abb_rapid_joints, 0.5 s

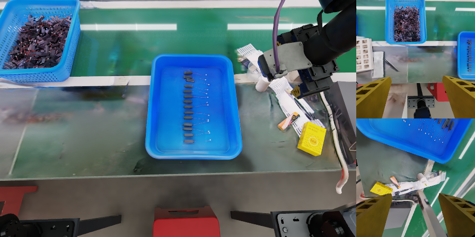R joints 15 94 90 -73 1 -91, 334 -265 195, 23 4 -97, 94 26 23, 85. L joints 13 76 98 -83 7 10, 274 392 317, 50 -1 -87, 1 -100 2, 93. Camera 62 0 547, 41 -2 -91, -3 -100 1
T_ROB_R: MoveAbsJ [14.8,94.3,90.4,-72.5,0.9,-90.7], vmax, fine, tool0;
T_ROB_R: g_MoveTo 85.3;
T_ROB_L: MoveAbsJ [12.5,76.0,98.5,-83.2,6.8,10.0], vmax, fine, tool0;
T_ROB_L: g_MoveTo 92.9;

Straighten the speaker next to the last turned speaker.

T_ROB_R: MoveAbsJ [21.6,105.3,98.4,-71.3,2.0,-61.8], vmax, fine, tool0;
T_ROB_R: g_MoveTo 73.5;
T_ROB_L: g_MoveTo 93.0;
